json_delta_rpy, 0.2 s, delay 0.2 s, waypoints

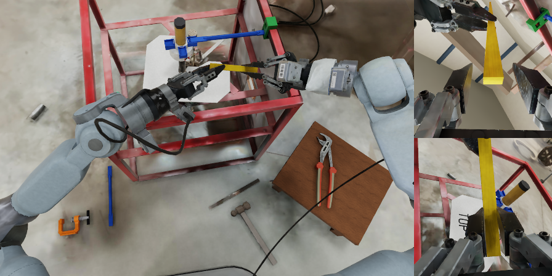R 538 -202 702, 47 78 -41, 80 -18 57, 14. L 531 -127 732, 48 -88 -7, 59 38 -71, 43. Camera 170 -26 1297, 32 -9 -94, -14 -99 5

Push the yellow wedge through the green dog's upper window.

{"right": {"position": {"x": 0.4, "y": -0.3, "z": -0.1}, "rotation": {"roll": 0.1, "pitch": 0.5, "yaw": 0.3}, "grip": 0.00}, "left": {"rotation": {"roll": 0.4, "pitch": 0.0, "yaw": 0.5}, "grip": 0.00}}
